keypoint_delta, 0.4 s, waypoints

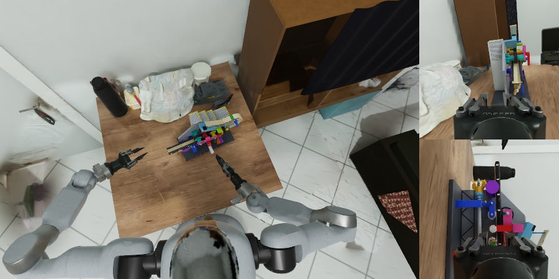R 27 1136 335, -63 -1 78, 1 -100 -1, 32. L -339 1092 358, 78 26 57, 56 13 -82, 30. Camera 1264, -1 93 36, 100 1 0

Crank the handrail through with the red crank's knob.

R475503532500508501500499501 L500500500498500504503501496
